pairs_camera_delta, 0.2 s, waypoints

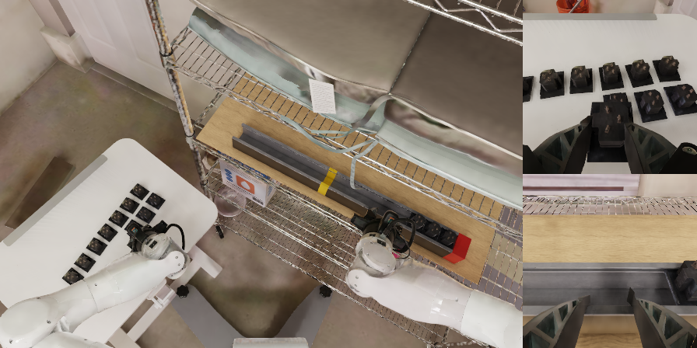R 325 113 1022, 39 -39 83, 87 46 -19, 42. L -373 185 1157, -56 -10 82, 62 -71 34, 29. Camera 1206, 2 -43 -90

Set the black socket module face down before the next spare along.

R: position x=-2 y=+8 z=+5 rotation rx=-1.4 ry=-0.4 rz=+0.2 grip=-1 | L: position x=-12 y=+12 z=+4 rotation rx=+0.1 ry=-1.5 rz=-3.1 grip=-14
